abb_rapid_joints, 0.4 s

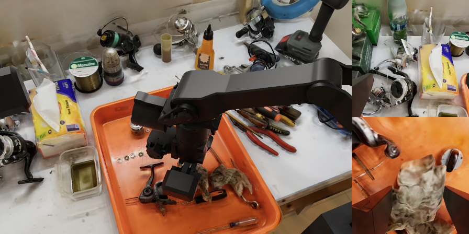R joints 50 118 89 -63 0 1, 241 -18 38, -2 -2 -100, 77 -64 0, 46. L joints -1 70 75 -45 0 -1, 354 306 287, 77 -1 -64, 1 -100 2, 86. Camera -43 127 663, 55 -21 -81, -36 -93 0
T_ROB_R: MoveAbsJ [50.3,117.7,88.6,-62.7,0.1,0.5], vmax, fine, tool0;
T_ROB_R: g_MoveTo 45.9;
T_ROB_L: MoveAbsJ [-0.8,70.2,75.2,-44.6,-0.2,-1.3], vmax, fine, tool0;
T_ROB_L: g_MoveTo 86.0;

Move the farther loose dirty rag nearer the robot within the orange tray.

T_ROB_R: MoveAbsJ [50.5,118.2,87.9,-61.5,0.2,0.6], vmax, fine, tool0;
T_ROB_R: g_MoveTo 43.4;
